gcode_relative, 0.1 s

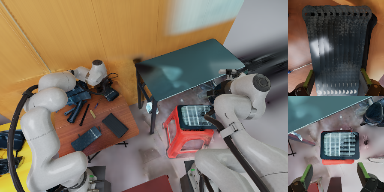R 347 -446 389, 47 2 -88, -1 -100 -2, 91. L 672 279 39, 2 3 -100, 72 -70 -1, 89. Camera -152 -7 1140, 57 -3 -82, -6 -100 -1

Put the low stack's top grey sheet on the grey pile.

T2 G91 G1 X-10.7 Y-5.5 Z7.6 A0.0 B0.0 C0.0 S76.9
